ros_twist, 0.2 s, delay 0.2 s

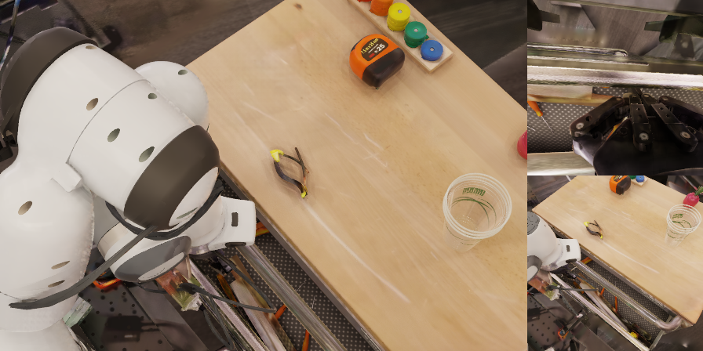R 296 72 -102, 8 5 -100, -11 99 4, 0. Camera 73 -373 1231, 26 34 -90, 80 -61 0

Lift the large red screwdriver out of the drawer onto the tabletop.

twist: {linear: {x: -0.001, y: -0.002, z: 0.000}, angular: {x: 0.00, y: 0.00, z: 0.00}}
gripper: {position: 0.000}
